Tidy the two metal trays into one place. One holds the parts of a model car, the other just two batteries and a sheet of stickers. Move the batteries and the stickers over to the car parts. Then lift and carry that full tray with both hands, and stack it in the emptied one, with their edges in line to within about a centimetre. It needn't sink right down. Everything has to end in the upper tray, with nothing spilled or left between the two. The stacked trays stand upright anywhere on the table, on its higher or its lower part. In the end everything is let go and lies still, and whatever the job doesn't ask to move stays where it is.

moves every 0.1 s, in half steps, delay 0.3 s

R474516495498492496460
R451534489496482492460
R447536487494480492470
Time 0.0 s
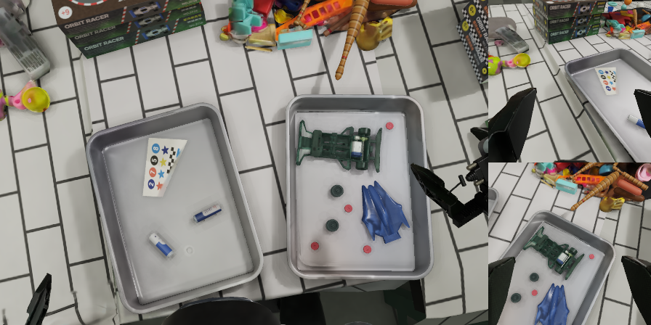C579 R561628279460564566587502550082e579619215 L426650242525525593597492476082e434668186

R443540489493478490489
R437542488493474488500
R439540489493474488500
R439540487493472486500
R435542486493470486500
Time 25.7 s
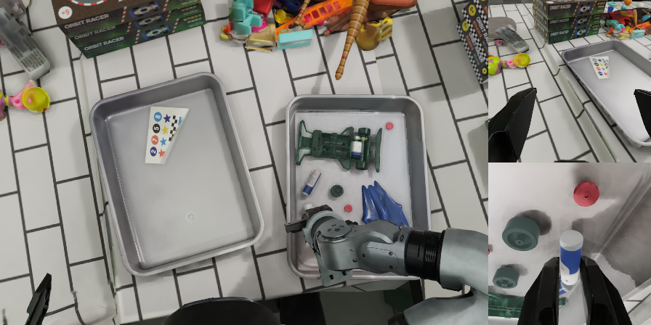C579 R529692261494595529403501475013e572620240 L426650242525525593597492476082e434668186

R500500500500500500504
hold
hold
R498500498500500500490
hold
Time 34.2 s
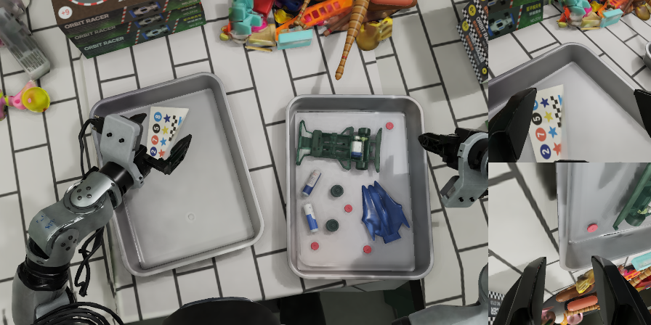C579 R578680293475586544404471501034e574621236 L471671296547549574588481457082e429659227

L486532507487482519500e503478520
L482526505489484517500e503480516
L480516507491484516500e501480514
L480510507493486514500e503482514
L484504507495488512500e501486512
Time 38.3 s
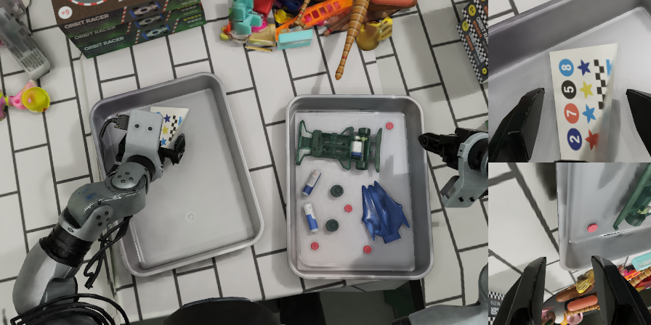C579 R578680293475586544404471501034e574621236 L465690299516570570598500478068e432657232

L500512498
L500512498
L500514498
L500512496
L500512496
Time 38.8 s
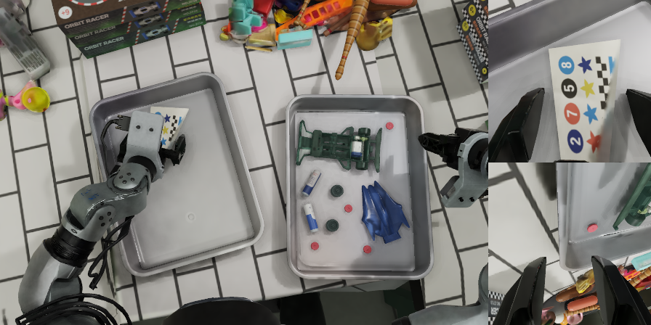C579 R578680293475586544404471501034e574621236 L464692299516570570598500478068e432659232

L500512494
L500512494
L498512494
L498512494
L498510494
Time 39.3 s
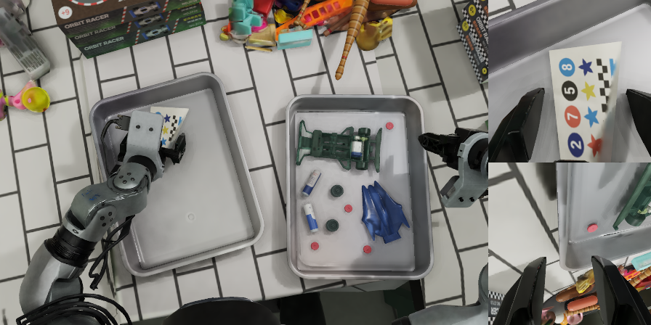C579 R578680293475586544404471501034e574621236 L464692299516569571598500478068e432659232

L500500500500500500500
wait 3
L500500500500500500495
L500500500500500500495
L500500500500500500495
L500500500500500500495
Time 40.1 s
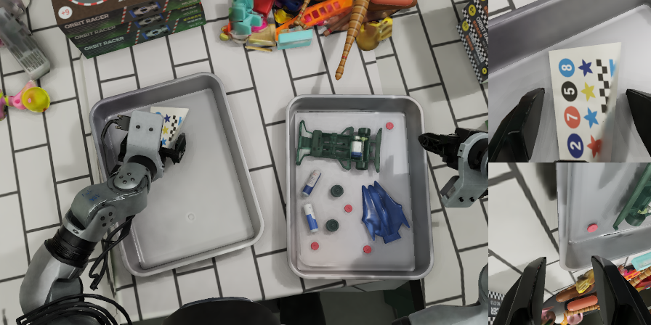C579 R578680293475586544404471501034e574621236 L465692299516569571598499478066e432659232

L500500500500500500495
L500500500500500500495
L500500500500500500495
L500500500500500500495
L500500500500500500495
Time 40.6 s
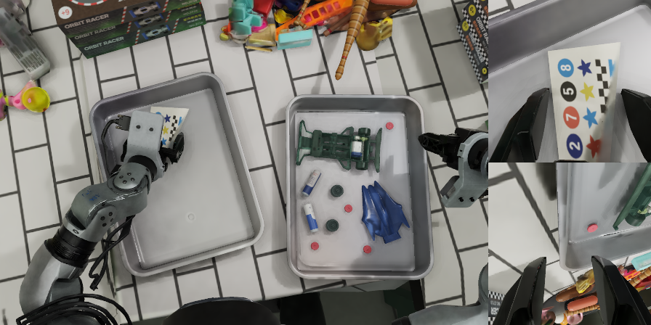C579 R578680293475586544404471501034e574621236 L465692299517568571598499478059e432659232

L500500500500500500495
L500500500500500500495
L500500500500500500495
L500500500500500500508
hold
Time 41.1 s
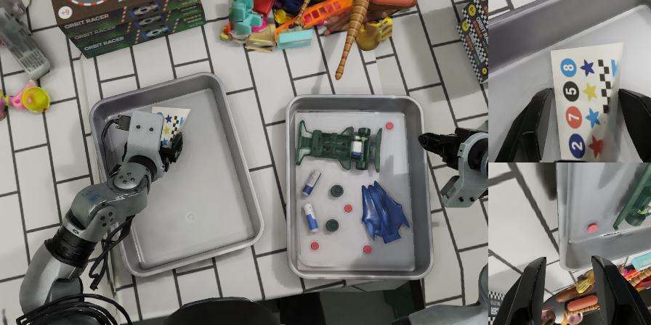C579 R578680293475586544404471501034e574621236 L465692299517568571598499478055e432659232

hold
hold
L508472494
L519442489500502500500
L535430482498518504500
L545430482496530506500
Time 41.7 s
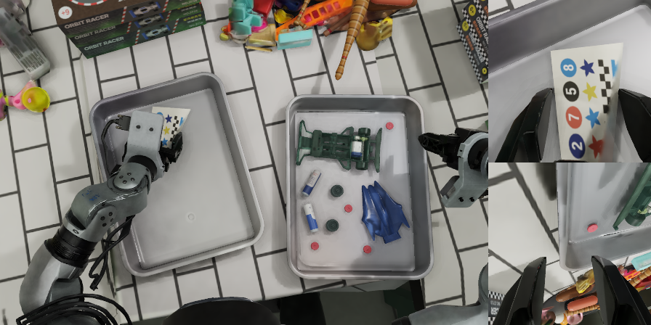C579 R578680293475586544404471501034e574621236 L465692299516569571598500479055e433658233

L541454480494532508500
L535472480494526506500
L529482484494522504500e511494515
L527480487496518502500e513496515
L527478489498520502500
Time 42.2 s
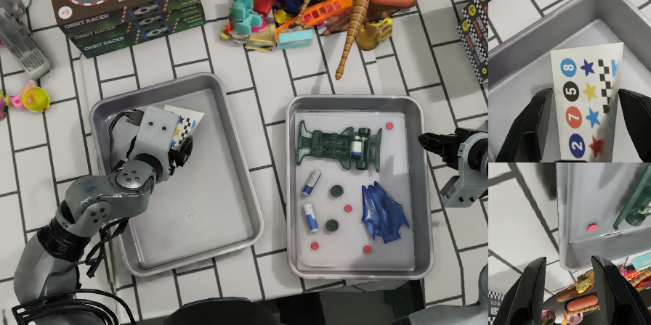C579 R578680293475586544404471501034e574621236 L472681295523573564592504462055e433653237

L527474491500520502500
L531476490498522502500
L529482490498520500500
L529484488496520500500
L531484488498522502500
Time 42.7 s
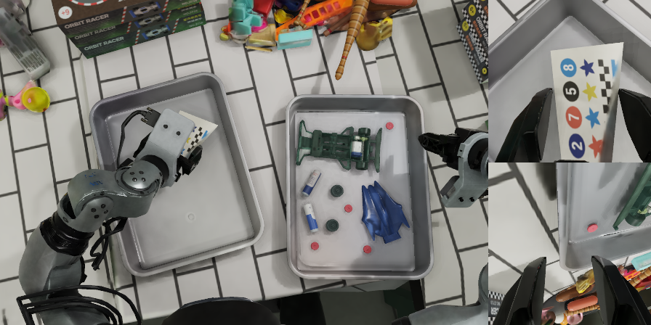C579 R578680293475586544404471501034e574621236 L477678292530576558585506448055e436651240

L533482488498522502500
L527486491498518502500
L527486491498518502500e502470508
L529486490498520502500e502466508
L531486488498522500500
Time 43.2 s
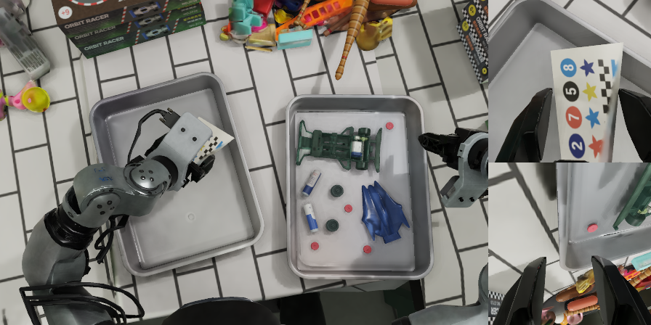C579 R578680293475586544404471501034e574621236 L483676289537579549576505435055e438648243

L531490490498520500500
L529488490500520500500
L531486490500522500500
L533486490500524500500e508472508
L527486491500520500500e504468506
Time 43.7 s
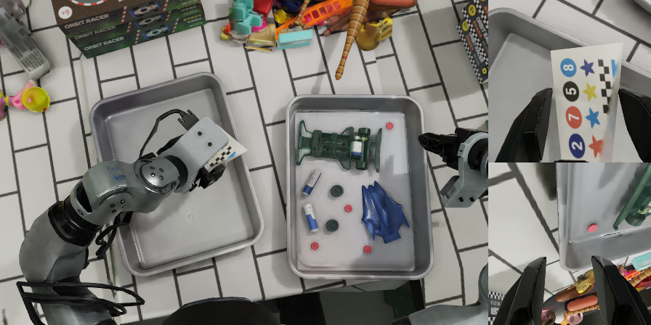C579 R578680293475586544404471501034e574621236 L489675286542581540565504424055e439643245

L526488493500518498500
L531492490500520498500
L537488490502524498500
L531486492502520498500
L530486494502520498500e510472505
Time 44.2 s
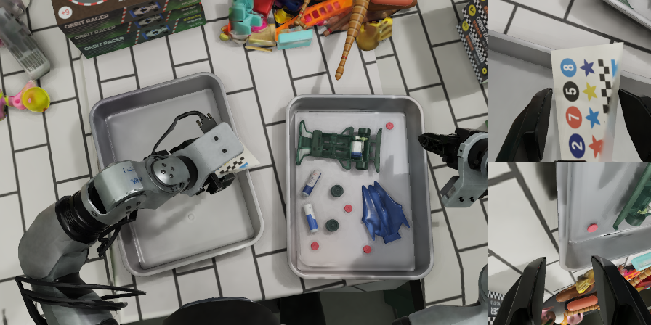C579 R578680293475586544404471501034e574621236 L493675283546583531553502415055e441639246

L533486490500522498500e510470505
L537488488500524498500
L529492492500520498500
L528490494502520496500
L530488494502522496500
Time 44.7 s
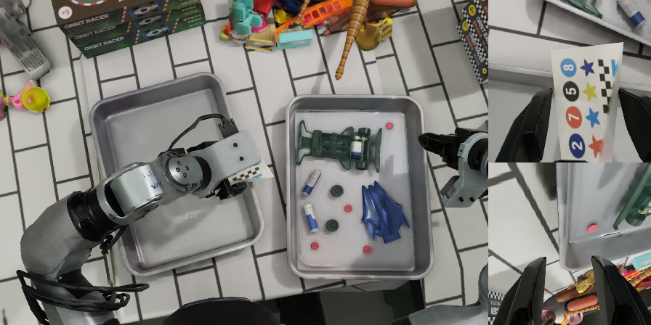C579 R578680293475586544404471501034e574621236 L500674279550584520536500407055e444636248

L537488490500524494500
L530488496502520496500
L528490496502520496500
L530490494502522496500
L535490492502524494500
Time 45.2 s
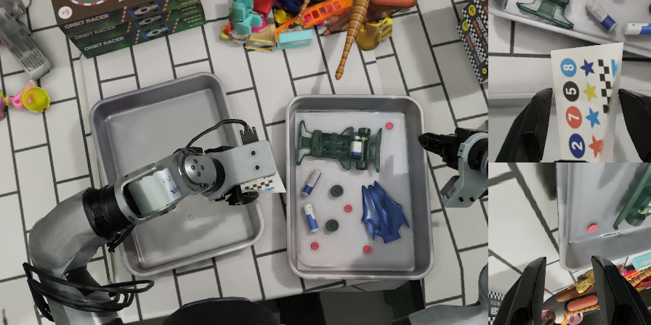C579 R578680293475586544404471501034e574621236 L505674276553584510523498403055e447634250

L528488496502520494500
L530488494502520494500
L531490492502522494500
L535490490502526494500
L526490495504520494500
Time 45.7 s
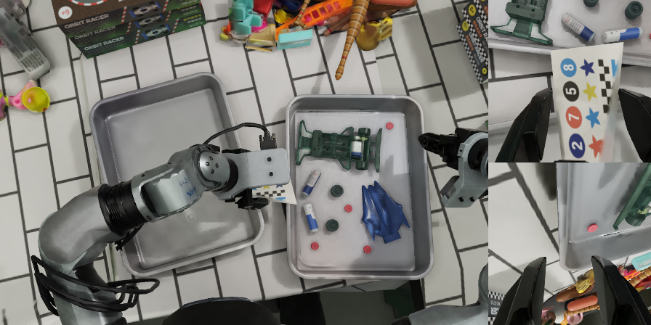C579 R578680293475586544404471501034e574621236 L510675273555583500507495400055e450634251

L528490496504520494500
L531492492502522492500
L535492490502526492500
L526490495502520494500
L526494495502520494500
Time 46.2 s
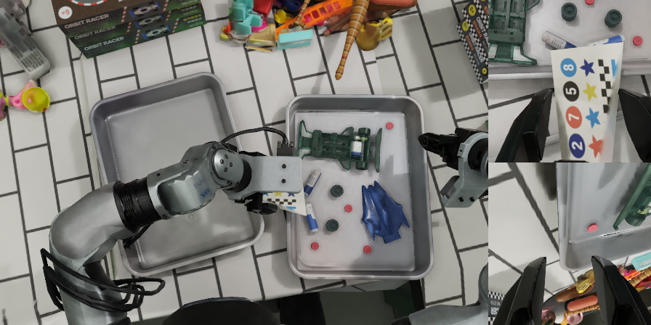C579 R578680293475586544404471501034e574621236 L517676270556582489490493401055e454634252

L528494494502522492500
L533496490502526492500
L524494493502520492500
L524496493502520492500
L526498493502522492500
